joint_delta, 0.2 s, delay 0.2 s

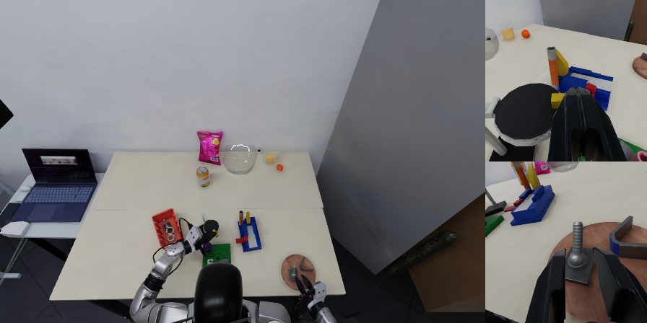R joints 32 -23 -35 -2 41 2 62, 163 -291 56, 91 37 -20, 32 -91 -26, 23. L joints -21 48 -8 -24 -46 31 -31, 309 55 158, 51 -84 -18, -86 -51 0, 0. Camera -107 -39 1089, 65 -2 -76, -2 -100 2

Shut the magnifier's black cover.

R500500500500500500500501 L604576627452426495452540
